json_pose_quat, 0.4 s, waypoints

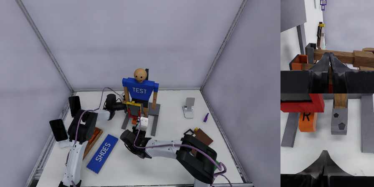R 324 -15 84, 91 -12 -39, -18 -97 -14, 0. L 481 -5 110, 24 -96 -12, -1 -12 99, 0. Camera -79 -18 836, 69 -1 -72, -2 -100 0
{"right": {"position": [0.324, -0.015, 0.084], "rotation": [0.008, -0.825, 0.116, -0.552], "gripper": 0.000}, "left": {"position": [0.481, -0.005, 0.110], "rotation": [0.658, 0.743, 0.077, 0.094], "gripper": 0.000}}

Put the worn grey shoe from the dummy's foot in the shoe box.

{"right": {"position": [0.328, -0.039, 0.098], "rotation": [0.208, -0.824, 0.173, -0.497]}, "left": {"position": [0.509, -0.009, 0.125], "rotation": [0.677, 0.720, 0.027, 0.150]}}
